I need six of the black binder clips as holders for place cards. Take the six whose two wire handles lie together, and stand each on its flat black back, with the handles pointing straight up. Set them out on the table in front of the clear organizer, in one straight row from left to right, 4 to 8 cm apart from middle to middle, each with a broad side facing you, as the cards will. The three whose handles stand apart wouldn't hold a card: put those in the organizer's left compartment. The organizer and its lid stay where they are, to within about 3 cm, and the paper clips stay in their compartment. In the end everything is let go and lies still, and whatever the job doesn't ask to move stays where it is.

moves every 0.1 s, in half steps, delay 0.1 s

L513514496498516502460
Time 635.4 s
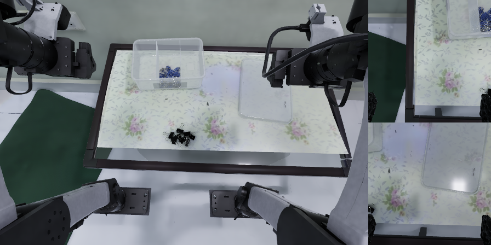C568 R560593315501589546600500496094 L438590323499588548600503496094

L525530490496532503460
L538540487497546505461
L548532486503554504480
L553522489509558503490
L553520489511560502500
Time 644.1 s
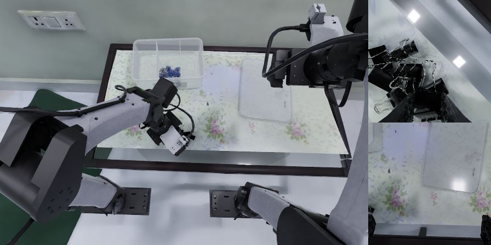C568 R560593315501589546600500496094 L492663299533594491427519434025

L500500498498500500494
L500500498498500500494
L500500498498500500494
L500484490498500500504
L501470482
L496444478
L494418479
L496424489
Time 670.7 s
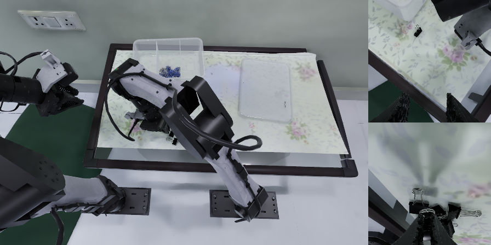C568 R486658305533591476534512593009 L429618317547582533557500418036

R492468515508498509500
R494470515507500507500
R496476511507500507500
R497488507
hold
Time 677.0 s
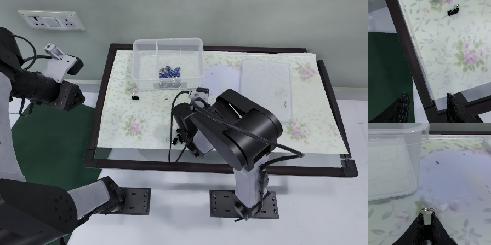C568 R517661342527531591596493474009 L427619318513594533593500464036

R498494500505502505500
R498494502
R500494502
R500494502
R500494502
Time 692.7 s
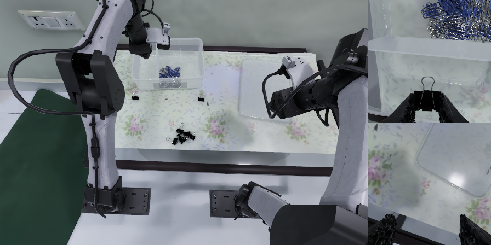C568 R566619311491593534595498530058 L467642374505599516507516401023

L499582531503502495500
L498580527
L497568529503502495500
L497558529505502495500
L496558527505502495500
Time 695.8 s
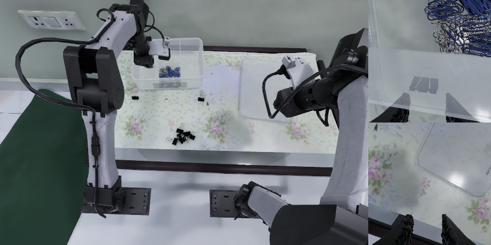C568 R566619311491593535595498530027 L466659378508598518506518402033

L498496502
hold
hold
R473514496493490497500
R446526493485482496500
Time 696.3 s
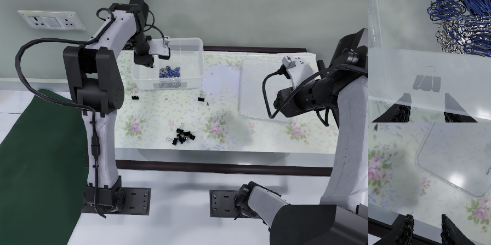C568 R566619311491593534595498530027 L466658379508598519506518402033

R436530491483480495500
R437530486482480491500 L499472496
R442532483480482489500 L499442496
R440534482480482487500 L499420496
R438536482478482488500 L489428469494490499500
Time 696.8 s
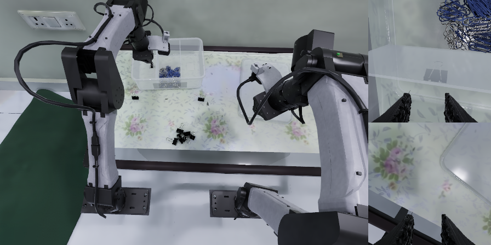C568 R552625310489597524589499546027 L466651381508597522506522403033

R434542481475482486500 L476448441485482496500
R442542483477484486500 L471464428481478495500
R442544483477484484500 L460450422490468491500
R442544483477484482500 L454438421498462490500
R445542487479484481500 L457440428502462489500
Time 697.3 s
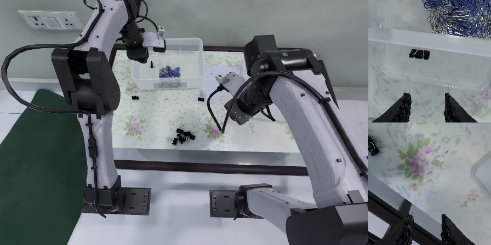C568 R536631307492599511579499561027 L462646371507599513515512402033

R447540487481484481500 L460440444510462490500
R449538488483484481500 L460450446510464488500
R445536489483482481500 L459454440510464488500
R442534494484482478500 L457448440512464488500
R439530498488482478500 L457446440512464490500
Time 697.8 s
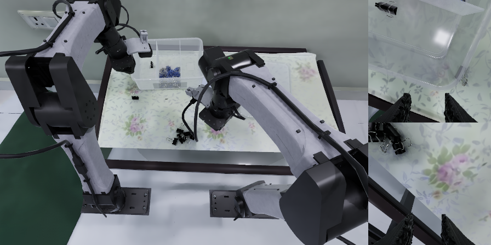C568 R523639303501600497568501573027 L453639356509599511536507407033

R437526501490482479500 L459446440512464490500
R462514502493490485500 L473460462511474492500
R464516502493490483500 L473464458511474492500
R457518499493486481500 L471466448509472490500
R442526496490480477500 L462462431509468490500
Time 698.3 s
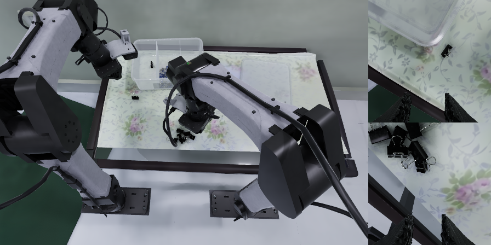C568 R511645303510599493559500581027 L446633346511598515552507415033

R439530488485476474500 L455452428510466490500
R443528489487478472500 L459452426510466490500
R449526486487480470500 L462458421506466489500
R455524483487480470500 L466468419504468487500
R464522482487482470500 L473472423502470487500
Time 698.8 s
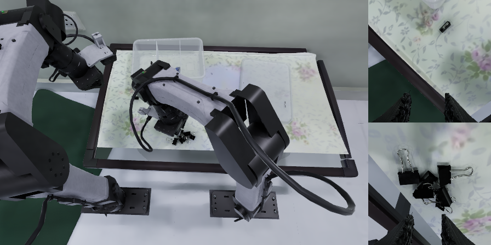C568 R495652303521597491544499590027 L435625334512597523569509428033

R477516482489484471500 L480478430500474490500
R487512482489486471500 L490482441500480490500
R495508485489488473500 L493486448501484492500
R506504487490492477500 L501492459499488492500
R518500487492496479500 L502492465501486492500
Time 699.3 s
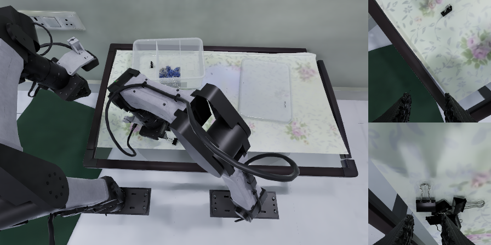C568 R485656302529595491535499594027 L429621325512596526578507438033

R524496488493498481500 L503492467501484492500
R523496490493498481500 L500492465501480492500
R521496490493498483500 L500490465503480493500
R519498491493498483500 L503490467503480493500
R518498489493498485500 L501492467503480491500
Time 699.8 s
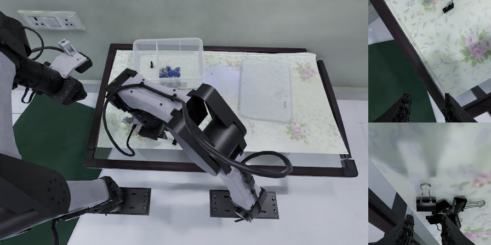C568 R486656301531595490535498594027 L428620322513595527582505444033

R516498489494498489500 L504494473501484494500
R511496492497498492500 L506496477502474489500
R506496497 L509498480506464487500
L507498483506468489500
L506494489507478493500
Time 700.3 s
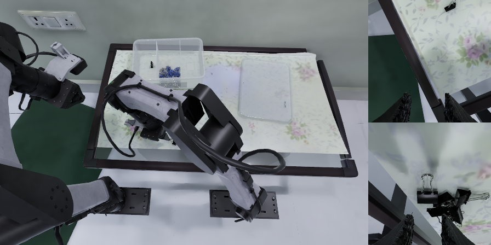C568 R488655300538592488534499594027 L427620318513595529590501456033

L504494497508486497500
L504496497506490499500
L504496497506492499500
L502496498506494499500
L502494500506496501500
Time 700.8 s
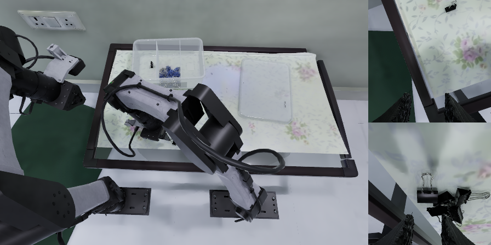C568 R488655300538592488533499594027 L427620318514595530592499461033

L498496502506498501500
L499498504
L497500505
L499500504
hold
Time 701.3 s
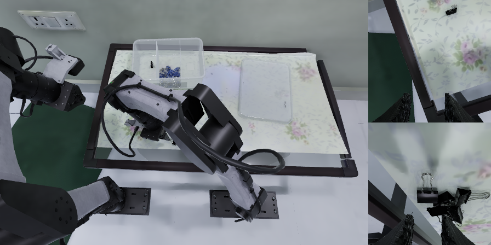C568 R488655300538592488533499594027 L428619317513594533593500463033

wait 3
R500518498
R499530496502500498500
R499540496
R501544496
R504536497
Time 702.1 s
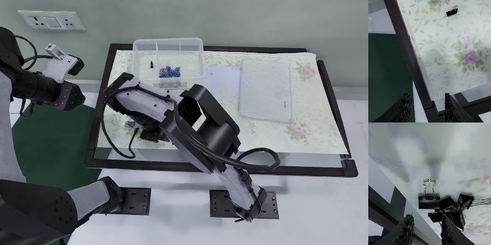C568 R488658299539591488533499594027 L428619318513593533593500463033

R502524502
R502516502
R502512502
R504512499
R506512499
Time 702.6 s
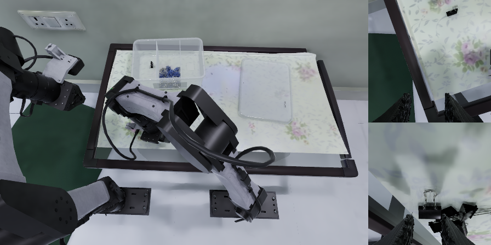C568 R488660299539591488533499594027 L428619318513593533593500463033

R504510499
R502510502
R500514502502500500500
R500518502
R500520502
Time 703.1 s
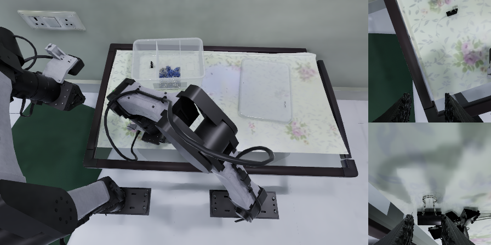C568 R488663299539591489533498594027 L428619318513593533593500463033

R500520500
R500514500
R500508500
hold
hold
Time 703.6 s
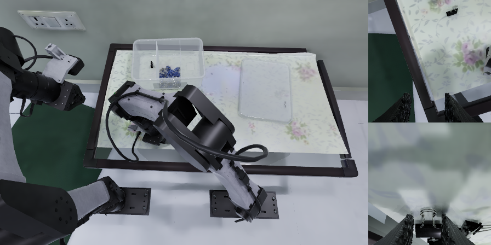C568 R488665300539591489533497594027 L428619318513593533593500463033

hold
hold
R502502498500500498481
R502500498500500498481
R502500498500500498492
hold
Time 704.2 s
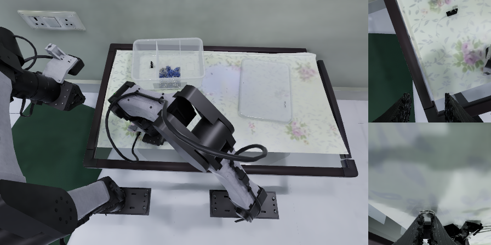C568 R488665300539591489533497594009 L428619318513593533593500463033

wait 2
R496484503
R489470506
R491440506
R494414503
R502424498
R505440495
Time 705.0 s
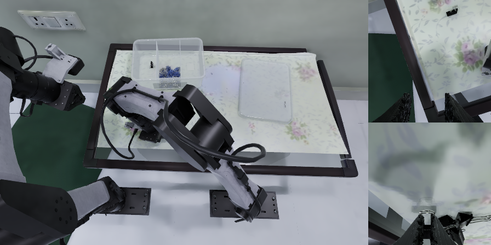C568 R486661301539591489533497594009 L428619318513593533593500463033

R507454495
R504458497
R500460500
R498462500
R496464501503500506500
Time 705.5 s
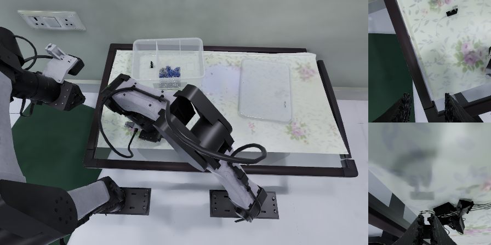C568 R487659300542590487533498594009 L428619318513593533593500463033

R496470503503500506500
R496480503
R498492500
hold
hold
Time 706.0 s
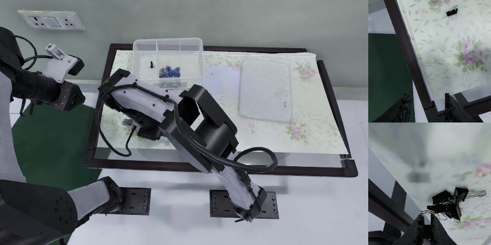C568 R487654300540591489533497594009 L428619318513593533593500463033

R500504500
R500504500
R500504500
R500504500
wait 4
R504504510504508511500 L498500498500500500520
R508504521510518525500 L498500498498500500520
R510502533514524536500 L498500498498500500510
R504498550520530543500
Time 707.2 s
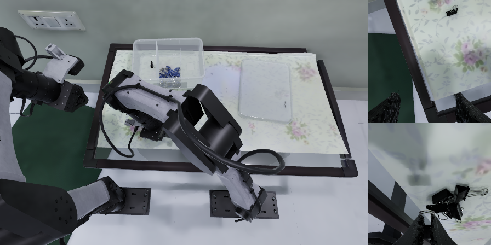C568 R488655300539591489534497594009 L428619318513594533593500463052

R493502556523532549500 L498496498
R489508555525532549500 L498496498
R487510555525532549500 L496496501
R484506562526532548500 L498496500
R483502568531532550500 L498496500
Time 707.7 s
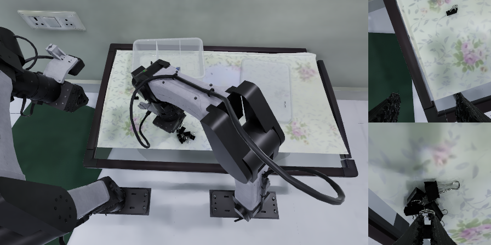C568 R495654308515599496554495584009 L428619318513594532593499463052

R482500570533532549500 L498496500
R482498572535532549500 L498496500
R481494576539532548500 L498496500
R481492578540532546500 L498496500
R482488582542530546500 L498496500
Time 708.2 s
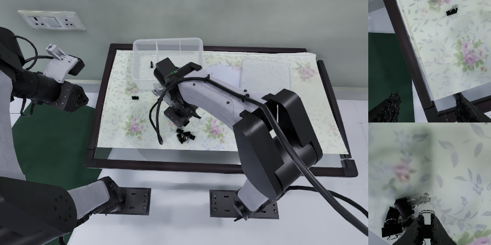C568 R499655315497600509569495572009 L428619318513594532593499463052

R482486584544530545500 L498496500
R484482586546530545500 L498496500
R482478584550530542500 L498496500
R480474587552530542500
R480470585556532541500
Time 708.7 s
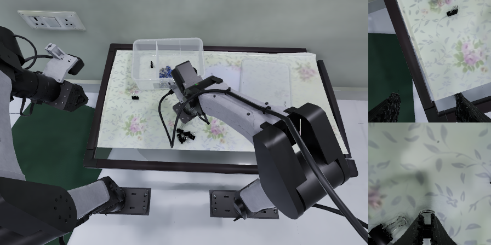C568 R502657324484594531583495556009 L427619318513594533593500463052

R485466588557532539500
R488460585561534536500
R490454587565536534500
R492450583566536531500
R491444579568536529500
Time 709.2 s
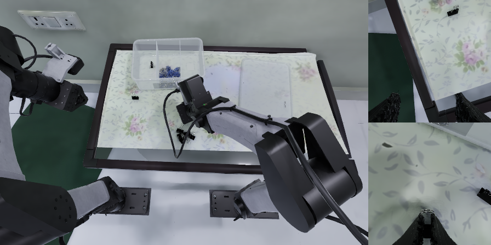C568 R503659329480584551591497541009 L427619318513594533593500463052

R488440573570536529500
R485438567571536526500
R488442563571536524500
R494448560569538523500
R499450555567540523500
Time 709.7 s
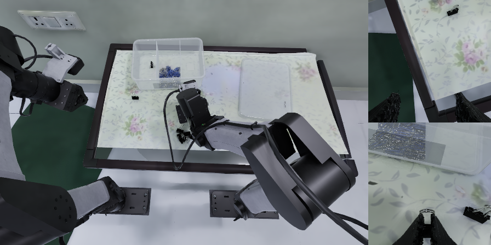C568 R503658335486564576597494523009 L427619318513594533593500463052

R502446550569540523500
R501456542558530520500
R502468534544522521500
R503474528534514519500
R498476523527510518500
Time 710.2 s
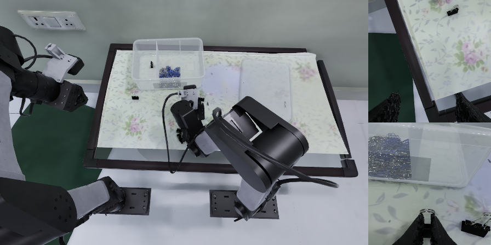C568 R504660340498544590599492507009 L427619318513594533593500463052

R499484516523508516500
R498490513521506515500
R498492511518506513500
R499496508516504511500
R499500506514504510500
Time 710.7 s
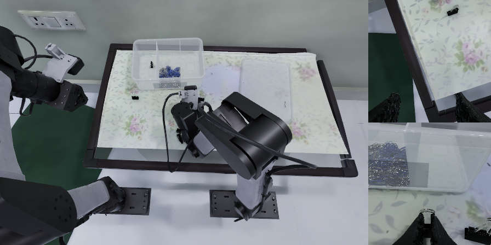C568 R503661342499537593600495503009 L427619318513594533593500463052

R501500504512504510500
R500500502510502509500
R502500500507502507500
R502500500507502507500
R502500500507502507500
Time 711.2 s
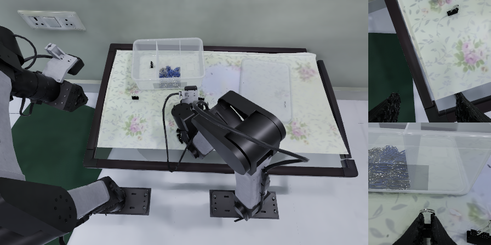C568 R503661343499535594600496503009 L427619318513594533593500463052

R502500500507502507526 L519510495498514500470
R500500500505502505526 L541518491494530499470
R498492502507502505514 L559528488489542498485
R493476509510502509500 L572536484487550496500
R506452501503500506500 L570542480485548496500
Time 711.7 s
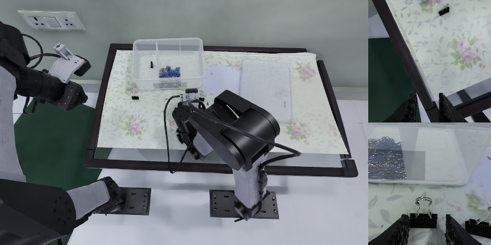C568 R504663342499536593600496502034 L432619318515594530587501452022

R521432492494496503500 L565544477483546497500
R526422487490496502500 L555540478483538497500
R541440477480490499500 L553542479483538497500
R558484460462484492500 L555544478481538497500
R561518451453482488500 L551544477481534497500
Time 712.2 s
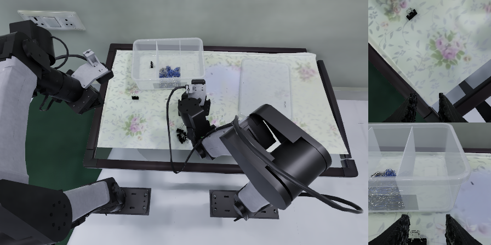C568 R507648342499532595600502501034 L441622316521595522573500432022

R556518446451478486500 L549544477481534497500
R550516439447474487500 L549544475480536499500
R550512439449474486500 L546542474480534499500
R550500437449474488500 L548542472480536501500
R546490439450472490500 L548542470480534503500
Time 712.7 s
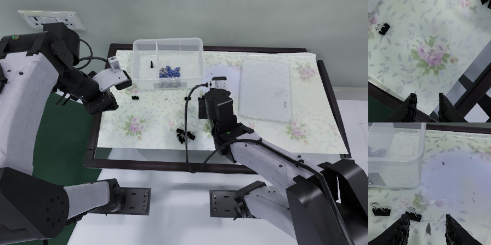C568 R524645334498554584600498504034 L451627315524596511554496416022

R541480442454472492500 L546542470480534503500
R542474438454470494500 L546544470480534503500
R541474432450470494500 L544544470478534504500
R539472432453470496500 L542542471481534505500
R539466429455470498500 L542542471481534505500
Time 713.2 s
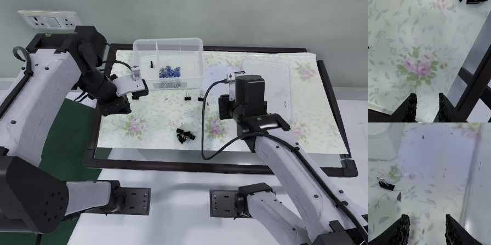C568 R538640327497572569599494510034 L460631313524597501535493407022

R539464422455470500500 L542540471481534507500
R538464425457472499500 L540540471481534507500
R536462423456472501500 L540538471483534507500
R535466421452470502500 L540536473485534509500
R533468421454472502500 L538534475485534509500
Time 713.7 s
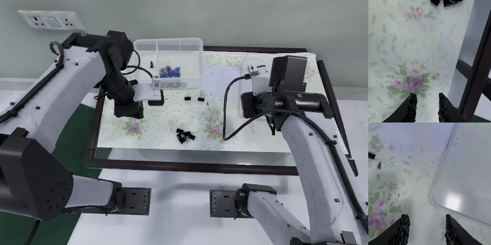C568 R552633320498586551598492518034 L469636310520598491514488402022

R509478434465476506500 L545538476485538509500
R485490446475478510500 L549538479486542511500
R472496456484482513500 L555536480488548512500
R474490468490488512500 L558536482490550512500
R478486475494490511500 L558538482490550512500
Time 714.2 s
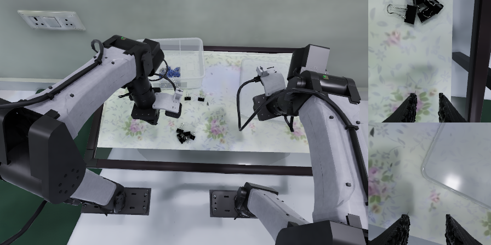C568 R557631314497593537596493526034 L478641307512598482491482402022

R480486479496492511500 L556538482490548514500
R483486483496494511500 L556538482490550514500
R487490486497496509500 L554538481491550516500
R490492490 L547538480491546516500
R495496493 L537534479492542515500
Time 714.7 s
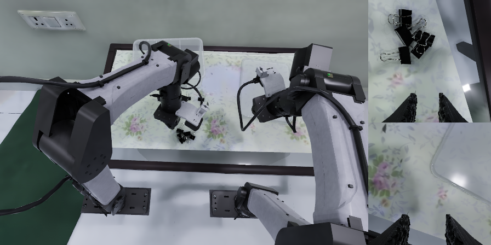C568 R555630312491593535595498530034 L493647305498597477459478412022

R497496496 L527530479492536515500
R502496500 L511522482492524514500
R502496502 L507520483492520514500
R502498502 L503520481492518514500
L504520477490518514500
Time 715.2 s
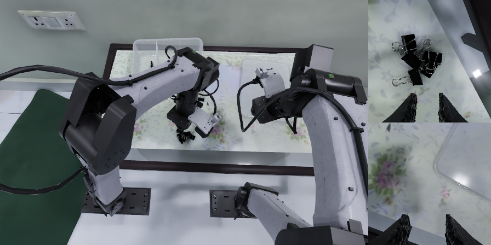C568 R554629311490593534595499530034 L499650305491597479444477420022

L504520475490518514500
L504520477490518514500
L502518477491516516500
L500520476491516516500
L494516475491512516500
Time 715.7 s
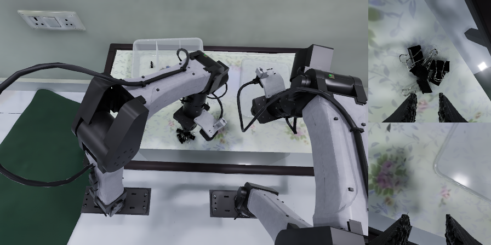C568 R554629311490593534595499530034 L503652305488597481437477425022

L488514476488510514500
L484512478490506514500
L482512477490504514500
L482512477488504514500
L482512477488504512500
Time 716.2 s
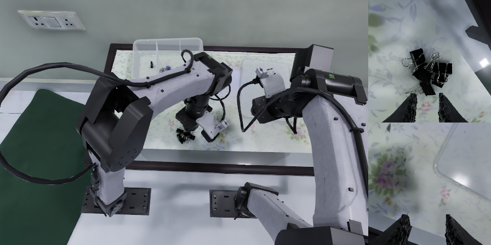C568 R554629311490593534595499530034 L504652304486597481435477427022

L484512478490504512500
L489506484493502507500
L492502489497502505500
L495502493
L495504495
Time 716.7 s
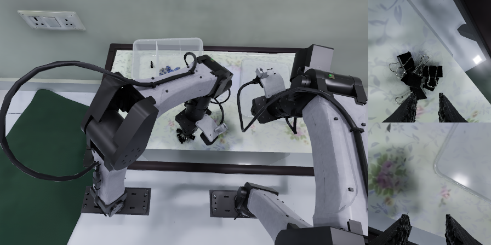C568 R554629311490593534595499530034 L502653302481596478435471429022

L495504497
L497504496
hold
hold
hold
